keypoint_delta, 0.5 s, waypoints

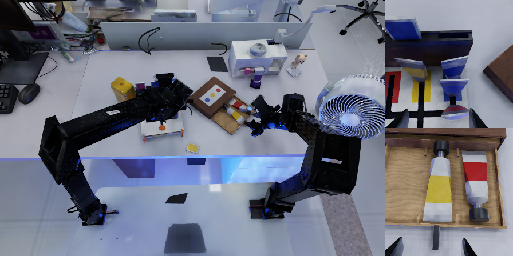R 243 770 460, -50 72 48, 69 0 73, 49. L -81 677 483, -8 72 69, 99 -1 13, 50. Camera 832, 1 88 48, 100 -1 0

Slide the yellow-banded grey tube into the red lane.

R500500500497500497503500503 L445516546523517476513515493
